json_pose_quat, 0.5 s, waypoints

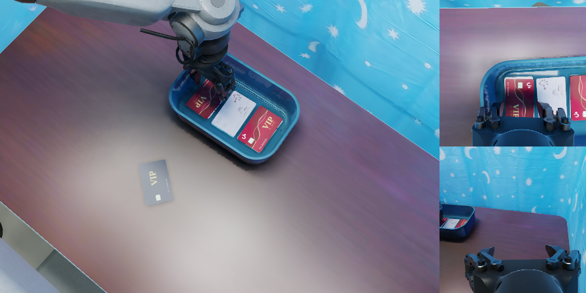R 295 -335 228, 78 22 -59, 27 -96 0, 89. L 510 102 42, 0 0 -100, 3 -100 0, 59. Camera 166 -211 1092, 24 20 -95, 64 -77 0
{"right": {"position": [0.295, -0.335, 0.228], "rotation": [0.063, -0.882, -0.122, -0.450], "gripper": 0.089}, "left": {"position": [0.510, 0.102, 0.042], "rotation": [0.002, 1.000, 0.017, 0.002], "gripper": 0.059}}

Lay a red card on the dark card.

{"left": {"position": [0.508, 0.102, 0.025], "rotation": [0.000, 1.000, 0.018, -0.001]}}
